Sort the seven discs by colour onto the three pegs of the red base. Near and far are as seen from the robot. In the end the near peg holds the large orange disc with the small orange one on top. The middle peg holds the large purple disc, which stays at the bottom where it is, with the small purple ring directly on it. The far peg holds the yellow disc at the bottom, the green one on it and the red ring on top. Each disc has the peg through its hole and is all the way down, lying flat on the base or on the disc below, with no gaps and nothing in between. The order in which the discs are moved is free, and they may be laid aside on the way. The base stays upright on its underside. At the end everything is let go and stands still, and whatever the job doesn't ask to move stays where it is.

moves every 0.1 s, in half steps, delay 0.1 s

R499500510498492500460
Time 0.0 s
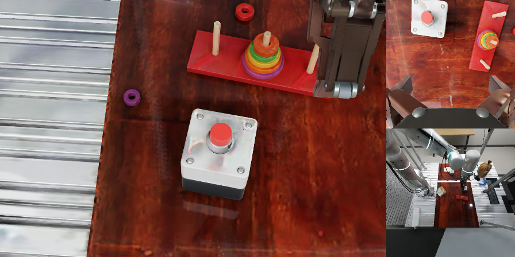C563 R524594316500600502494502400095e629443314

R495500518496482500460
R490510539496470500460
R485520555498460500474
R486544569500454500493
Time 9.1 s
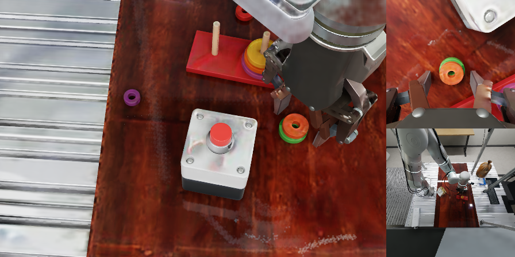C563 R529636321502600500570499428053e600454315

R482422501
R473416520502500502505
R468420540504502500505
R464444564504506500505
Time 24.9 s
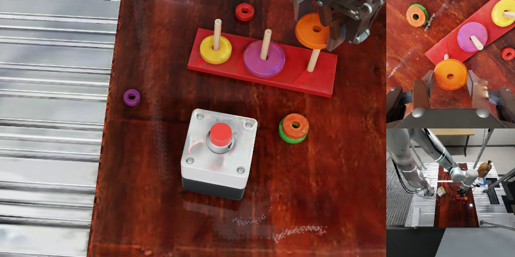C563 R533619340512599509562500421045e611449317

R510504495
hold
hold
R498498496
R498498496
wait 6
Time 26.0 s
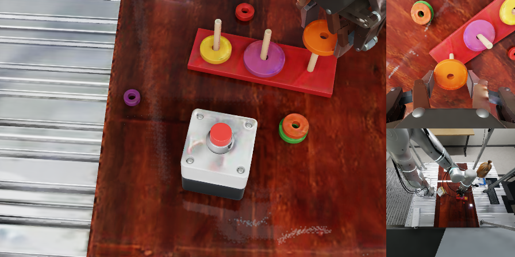C563 R534619340512599509562500422045e611449317

R500502502
R500504502
R500504502
R502502502
R502502502
R502502502
R502504502
R502504502
R502504502
R502502502
R502504502
R502504502
R502504502
R502502502
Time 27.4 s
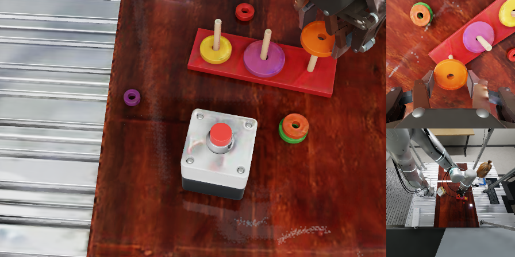C563 R534620340512599509562500422045e611449317

R502502502
hold
R502502502
R502504502
R502504502
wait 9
R502504500
R502506500
R500500500
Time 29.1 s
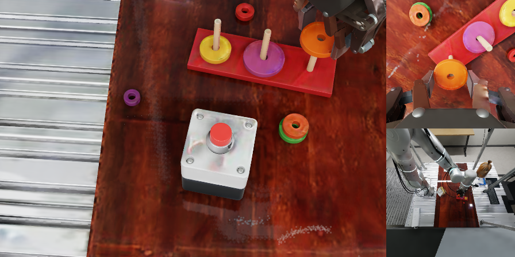C563 R533620340511599509562500422045e611449317

R500500500
hold
hold
R502494498
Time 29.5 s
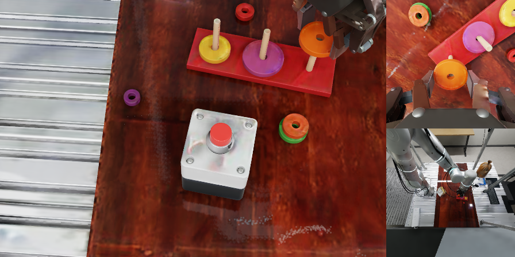C563 R533620340512599509562500422045e611449317

R504486494
R503484490
R497484488
R497494492
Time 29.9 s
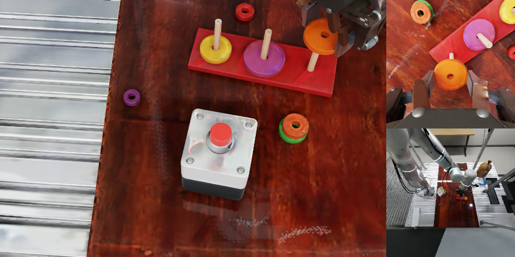C563 R534618340512599509562500421045e612449317

R498500498
R498504502
R498504504
R500502504
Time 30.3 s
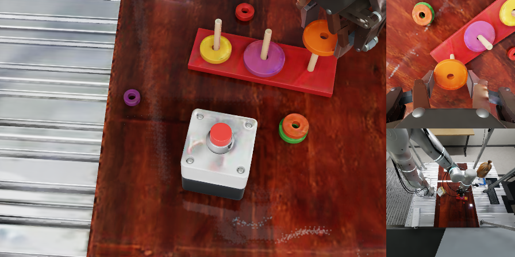C563 R534619340512599509562500422045e612449317

hold
hold
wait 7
R500504500
R500506500
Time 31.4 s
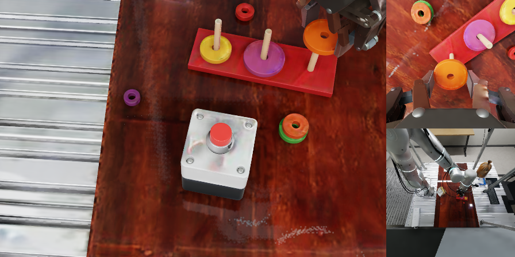C563 R534619340512599509562500422045e612449317

R502506500
R502504500
hold
hold
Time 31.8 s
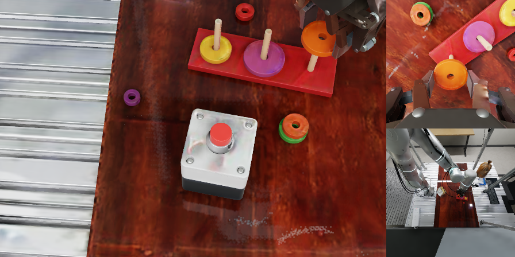C563 R534620340512599509562500422045e611449317

hold
R502502500
R502504500
hold
hold
hold
R500502500
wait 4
R500502500
hold
hold
hold
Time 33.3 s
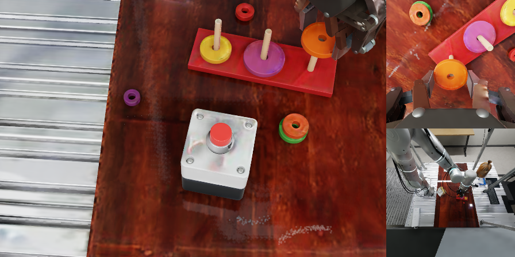C563 R534621340512599509562500422045e610449317

hold
hold
R500502500
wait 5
R500502500
R500504500
R500506500
R502506500
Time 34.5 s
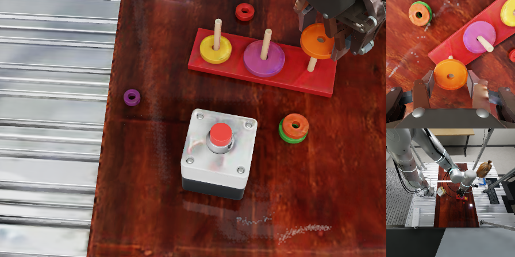C563 R534621340512599509562500422045e610450317

R502504500
hold
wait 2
R500508500
R502516500
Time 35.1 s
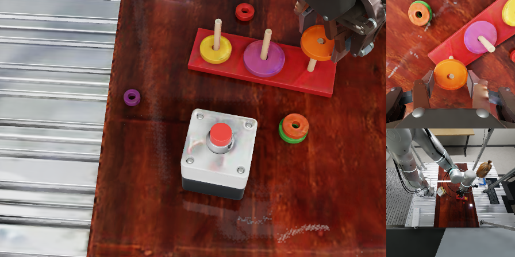C563 R534622340512599509562500422045e608450317

R506532500
R506542500
R508548499
R508550499
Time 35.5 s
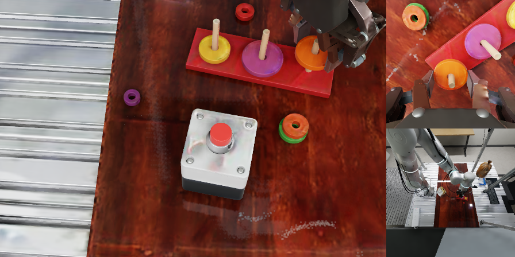C563 R533629340511599509562500422045e604452317

R506540500
R506530500
R502514500
R500506500
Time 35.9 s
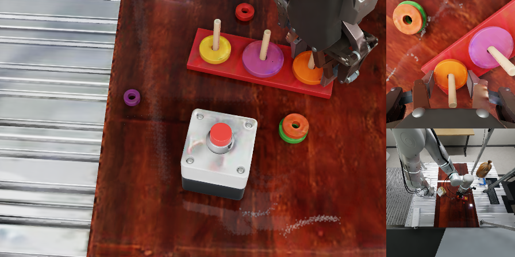C563 R534635340512599509562500422045e599455317

R498500500500500500520
R500500500500500500520
R500500500500500500520
R498500500500500500515
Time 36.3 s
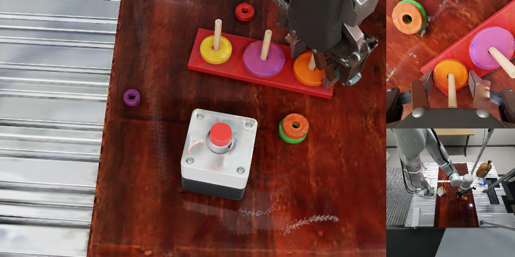C563 R534635340512599509562500422064e599455317

hold
hold
hold
hold
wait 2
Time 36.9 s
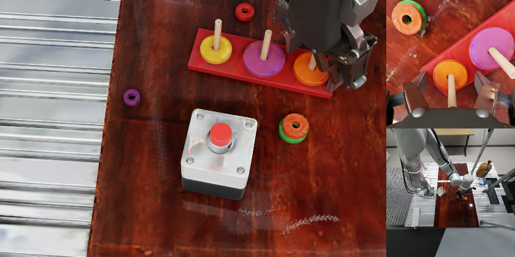C563 R534635340513599509562500422065e600455317

hold
R496484500
R492470501
R486444499
R488426499
R483424489498500506485
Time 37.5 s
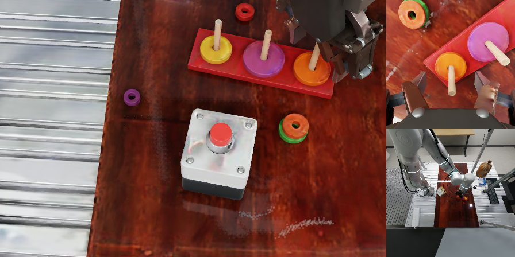C563 R535627340514599510562499422065e604452317

R481430481498498506485
R483456457498492504485
R480478435498490504500
R479506419498488502500
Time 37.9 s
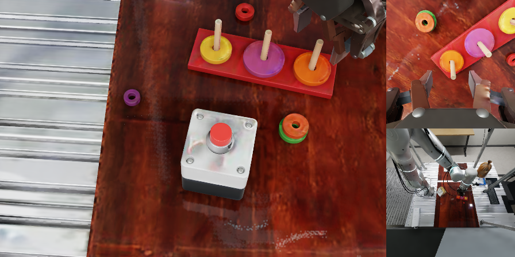C563 R530618332510599509565500424050e610449316

R477524415500486500500
R482542433500488500500
R487554449498492498500
R500550476
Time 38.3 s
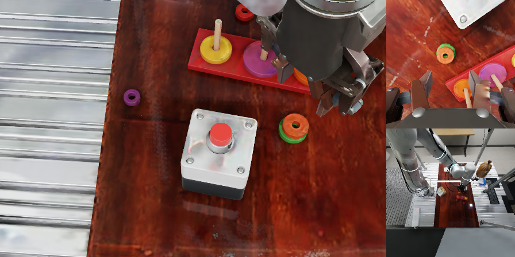C563 R527625320510599509569500428050e605452313

R503542492
R502522498
R504508502
hold
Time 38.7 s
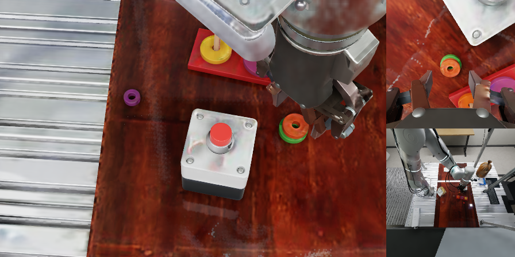C563 R527629320510599509570499428050e601454313

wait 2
R502506502
R504512504
R506522504
R506528504
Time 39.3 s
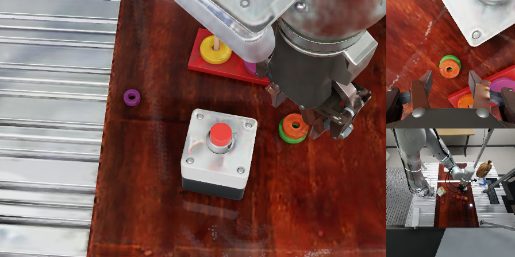C563 R526631320509599509570500428050e600454312

R506526502
R506522500
R502512500
R502506500
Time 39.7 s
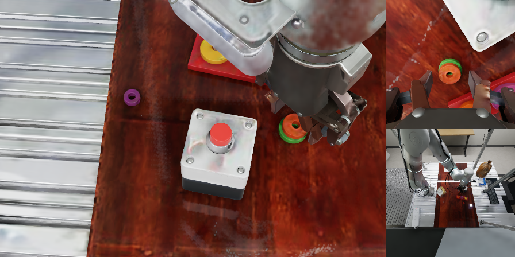C563 R527635320510599509570499428050e597456312

hold
hold
hold
R500500500500500502460
R500500500500500500460
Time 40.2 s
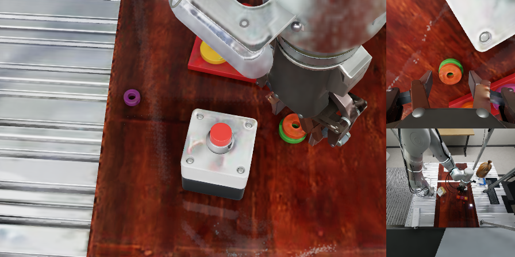C563 R527635320509599509570500428049e597456312

R504500502502500500460
R502500500500500500469
R502500500500498500471
R502500500500500500471
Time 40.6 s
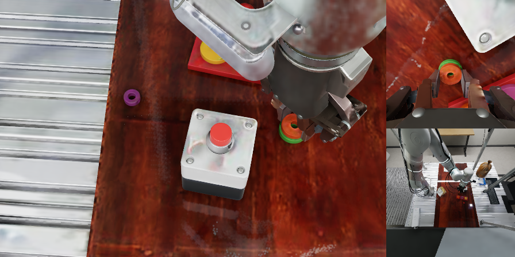C563 R527635320509599509570500428029e597456312

R502500500500500500471
R502482500
R502464500
R498436502
R498418506
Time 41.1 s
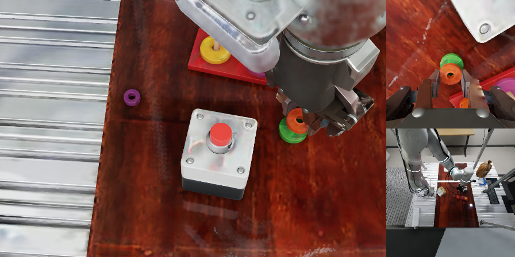C563 R529628321511599510570499428029e603453313

R500418532
R506426556
R519458575
R525484583
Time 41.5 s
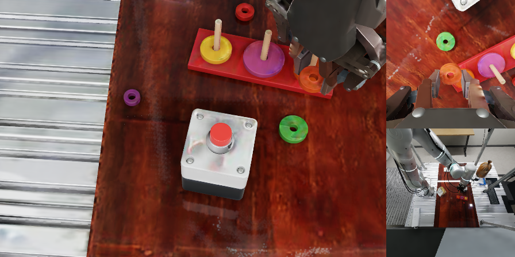C563 R531617332509599510571500430029e612449316

R528506566
R521518547
R511512523
R509506509
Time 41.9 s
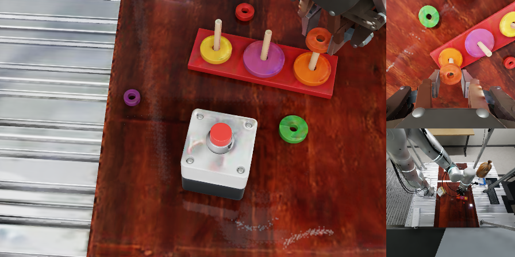C563 R533618339509599510570500428029e614448317

R504502504
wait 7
R502502500
R502502502
R504504504
R502502502
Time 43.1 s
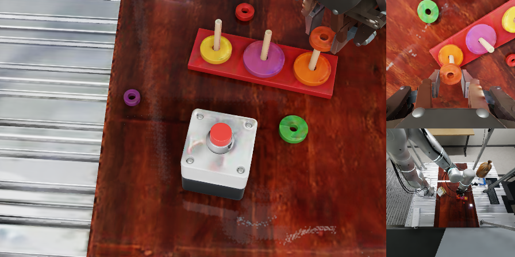C563 R534619340509599509570500429029e613448318

hold
hold
hold
R500500500
R500502500
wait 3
R500502500
hold
hold
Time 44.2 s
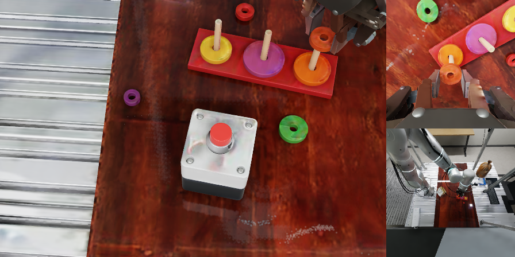C563 R534620340509599509570500429029e613448318

hold
hold
hold
R500502500
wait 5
R500502500
hold
hold
hold
hold
R502502500
R502504500
R502506500
R500506500
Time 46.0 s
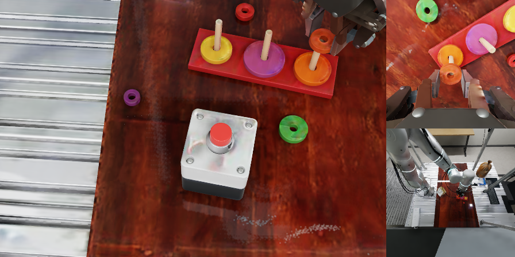C563 R535621340509599509570500428029e612449318

hold
hold
hold
hold
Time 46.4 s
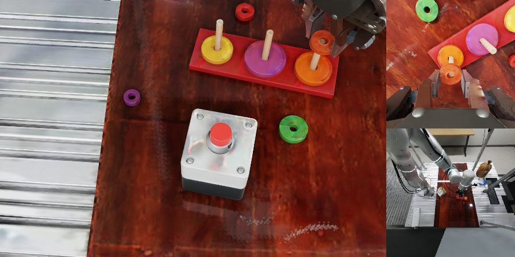C563 R534621340509599509570500428029e611449318

R500506500
R500514500
R504528500
R508536499
R510542499
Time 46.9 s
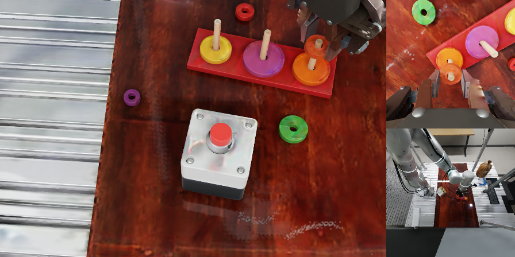C563 R534625340508599509570501428029e608450318

R510544499
R506534500
R506526502
R500514500
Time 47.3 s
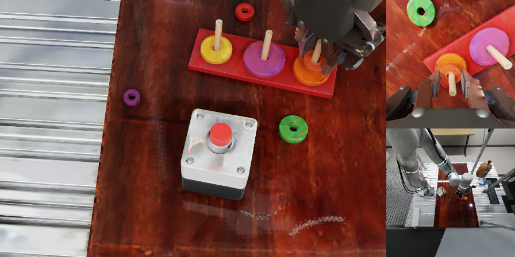C563 R534632340509599509570500428029e603453318

R502506500
R500500500500500500520
R498500500500500500520
R498500500500500500520
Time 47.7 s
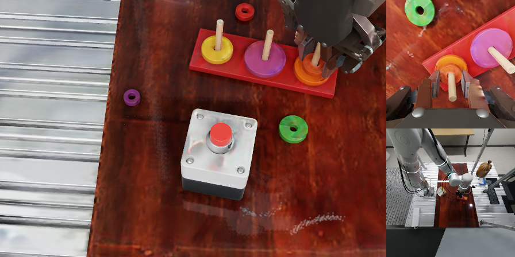C563 R535633340510599509570500428042e602453318

R500500500500500500514
hold
hold
R494484500
R488468501
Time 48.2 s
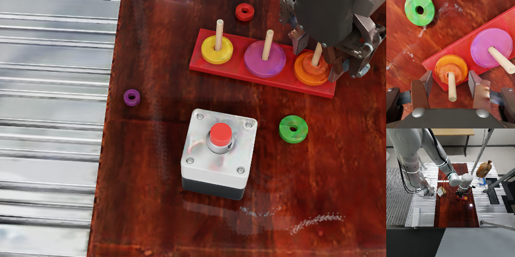C563 R535631340511599510570500428049e605452318

R486444499498500504500
R486428497496500506500
R485434483494500506500
R478444467494500506500
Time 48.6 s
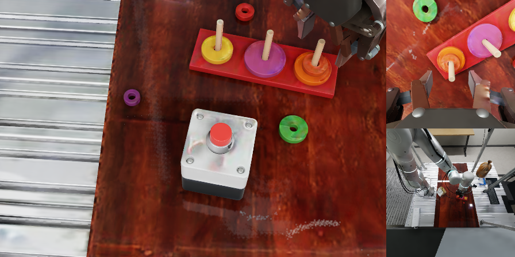C563 R534621339508599507569499428049e611449318

R476470441496498506500
R475488423496498506500
R477516417
R477536421
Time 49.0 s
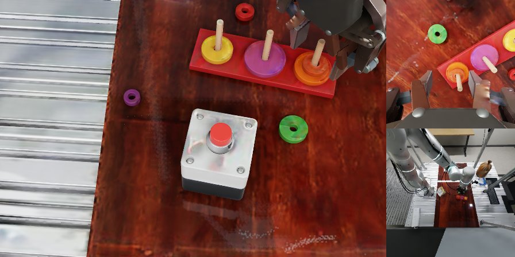C563 R529620326505600505569501427049e611449316

R489554447
R496562468
R503556488
R510546497
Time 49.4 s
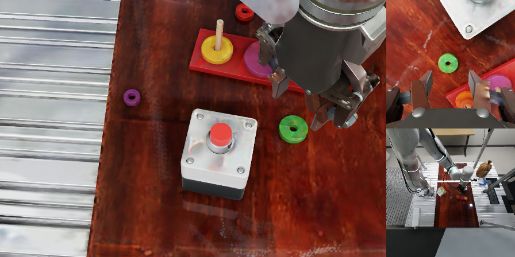C563 R526629320504600505570500428049e605452315

R508524501
R506510502
hold
hold
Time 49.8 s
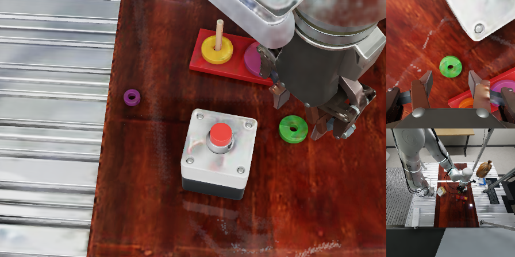C563 R527632320505600505570500428049e601454314

hold
R498506498
R496512498
R500520500
R500526500
R502524500
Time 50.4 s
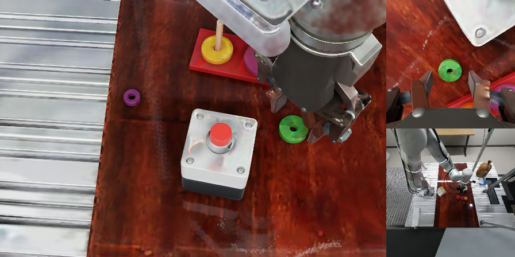C563 R526635320505600505570500428049e598455314

R504520502
R502510502
R504504500
R502502500
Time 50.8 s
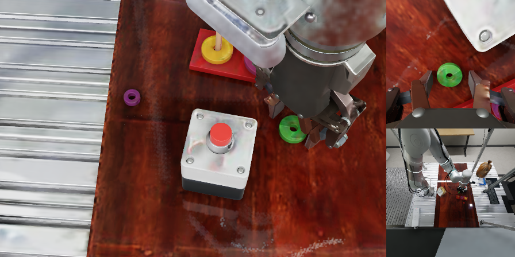C563 R527637320505600505570500428049e596457314

hold
R502500500500500500460
R502500500500500502460
R500500500500500500460
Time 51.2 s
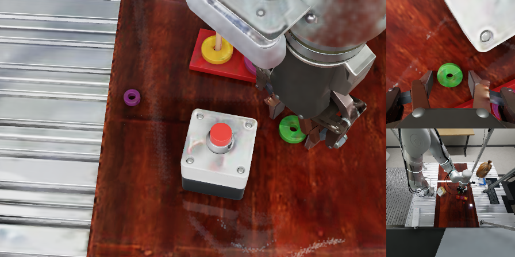C563 R526637320504600505570500428034e596457314

R504500502500500498466
R502500500500500500466
R502500498498500500466
hold
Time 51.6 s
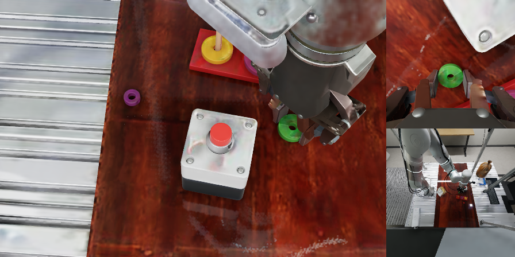C563 R526637320504600505570500428034e597456314

R502484500
R502468500
R496436498
R492414497
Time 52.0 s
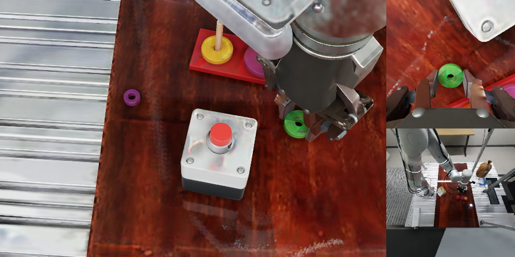C563 R529633321507600505570499428034e601454315

R480398501
R474392506
R456404529
R439420550
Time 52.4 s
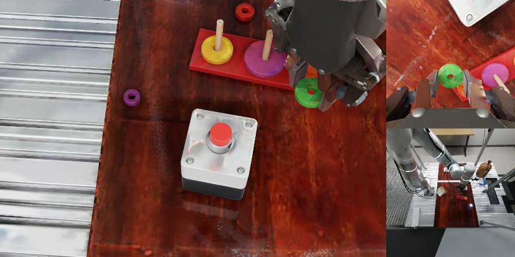C563 R526615323507600505571499429034e611449316

R426460573
R419492587
R427528589
R435548584
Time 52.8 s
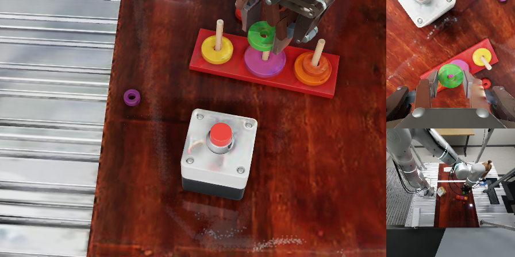C563 R512611337504600504571500429034e607451319

R452548561
R469540544
R483520521
R493506508
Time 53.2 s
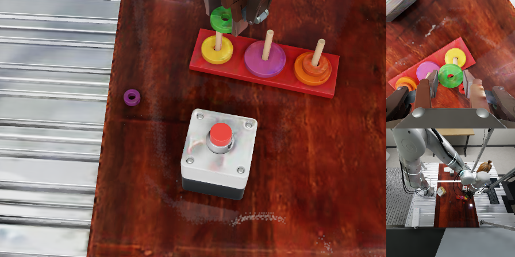C563 R506619346505600504570499428034e598457322

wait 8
R498500494
R497500488
R497500490
R499500492
